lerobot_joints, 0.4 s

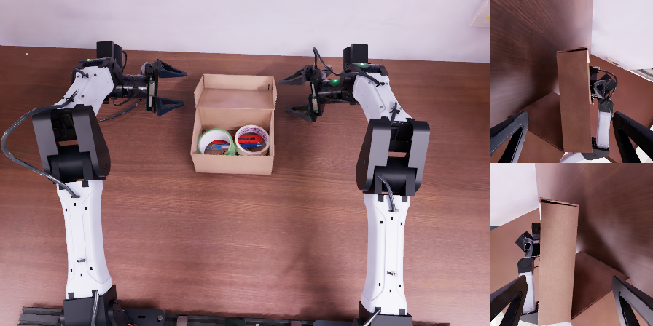R joints -1 156 133 -48 -67 43, 556 -92 79, 13 92 -37, -43 -28 -86, 79. L joints 8 155 131 -49 71 -40, 560 182 85, 24 -92 -30, 45 -17 88, 80. Camera -4 -18 802, 45 3 -89, 5 -100 0
{"right_j1.pos": -0.7, "right_j2.pos": 156.0, "right_j3.pos": 132.8, "right_j4.pos": -47.7, "right_j5.pos": -66.8, "right_j6.pos": 43.4, "right_grip.pos": 85, "left_j1.pos": 8.4, "left_j2.pos": 155.3, "left_j3.pos": 130.5, "left_j4.pos": -49.3, "left_j5.pos": 71.4, "left_j6.pos": -39.8, "left_grip.pos": 85}

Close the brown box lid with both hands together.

{"right_j1.pos": -2.0, "right_j2.pos": 156.8, "right_j3.pos": 134.5, "right_j4.pos": -43.9, "right_j5.pos": -70.4, "right_j6.pos": 49.2, "right_grip.pos": 86, "left_j1.pos": 8.4, "left_j2.pos": 155.3, "left_j3.pos": 130.5, "left_j4.pos": -49.3, "left_j5.pos": 71.4, "left_j6.pos": -39.8, "left_grip.pos": 86}
